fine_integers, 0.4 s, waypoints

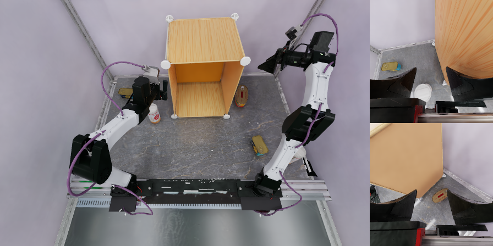R 512 -334 315, 60 75 -28, 72 -66 -21, 83. L 455 180 218, 94 -18 -30, -20 -98 -4, 83. Camera -108 16 857, 49 3 -87, 1 -100 -3
51161,-33373,31533,-19855,-6922,-13459,8290,45450,17952,21829,24486,-2888,17985,8288

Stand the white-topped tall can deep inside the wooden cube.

33996,-40441,27472,-23393,-4689,-13013,8364,33255,19944,12360,25977,3308,20095,8386
